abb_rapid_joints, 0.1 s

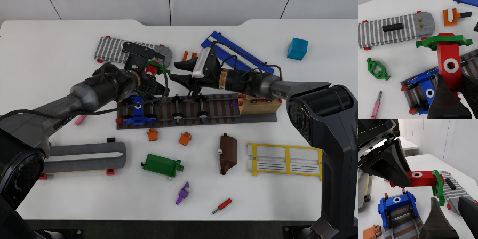R joints 17 134 -77 -66 -56 32, 453 10 135, 34 91 -24, 94 -35 0, 34. L joints -30 109 -69 14 24 -20, 410 95 148, 49 -17 -86, -35 -94 -2, 26. Camera 11 5 845, 38 0 -92, -2 -100 -1
T_ROB_R: MoveAbsJ [16.9,134.4,-76.8,-65.9,-55.7,31.8], vmax, fine, tool0;
T_ROB_R: g_MoveTo 33.9;
T_ROB_L: MoveAbsJ [-30.2,109.0,-69.1,13.9,24.1,-20.3], vmax, fine, tool0;
T_ROB_L: g_MoveTo 26.0;

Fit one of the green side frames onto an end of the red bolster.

T_ROB_R: MoveAbsJ [15.8,132.6,-74.6,-67.6,-56.4,31.5], vmax, fine, tool0;
T_ROB_R: g_MoveTo 33.6;
T_ROB_L: g_MoveTo 0.0;
